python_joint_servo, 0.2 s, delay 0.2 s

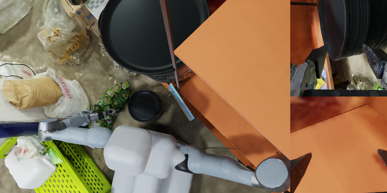R joints -74 -35 31 49 88 -26 -74, 543 -579 817, 70 37 -61, 48 -88 2, 101. L joints -5 7 114 -93 64 -13 -58, 179 325 259, 44 -79 -42, -23 35 -91, 56. Camera 149 -186 1667, 12 24 -96, 20 -96 -21
right.servo_j([-1.284, -0.617, 0.536, 0.856, 1.533, -0.456, -1.295])
right.gripper.move(0.101)
left.servo_j([-0.092, 0.117, 1.988, -1.631, 1.118, -0.223, -1.011])
left.gripper.move(0.056)

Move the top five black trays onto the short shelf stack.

left.servo_j([-0.069, 0.034, 2.046, -1.585, 1.095, -0.134, -1.069])
left.gripper.move(0.055)
